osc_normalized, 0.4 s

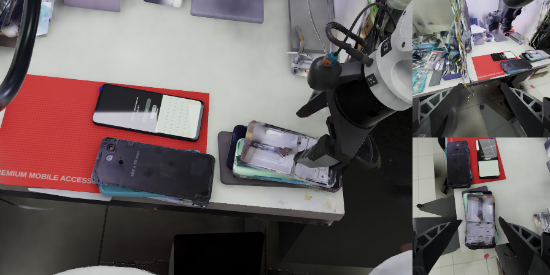R 374 -54 82, 12 36 -93, 95 -30 1, 81. L 255 407 154, 74 -31 -59, -38 -92 1, 82. Camera -6 185 711, 51 -14 -85, -9 -99 12

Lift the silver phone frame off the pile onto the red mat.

[-0.006, 0.004, -0.099, 0.006, 0.001, -0.016, -1.00, 0.000, 0.000, 0.000, 0.000, 0.000, 0.000, -1.00]
